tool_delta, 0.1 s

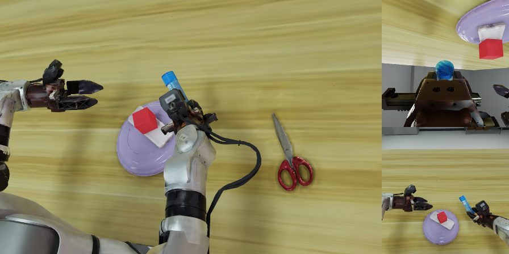R -282 611 404, -32 47 82, -93 1 -37, 23. L -468 561 454, 91 42 5, -27 50 82, 68. Camera 733, -35 81 47, 92 40 0

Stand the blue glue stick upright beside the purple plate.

R474532514494486502477 L484500484506492488501
